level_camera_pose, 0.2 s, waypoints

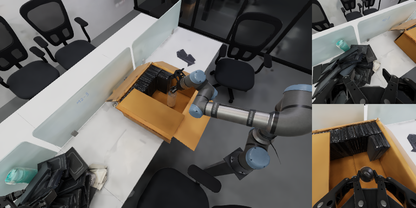R 128 868 624, -33 87 36, 73 0 68, 46. L -458 684 -37, -23 88 42, 87 0 49, 88. Camera 1107, 0 87 50, 100 0 0
R532717406467587536573500568046 L385671241477588542587500549088

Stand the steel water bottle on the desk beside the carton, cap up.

R532712406466587536573500568007
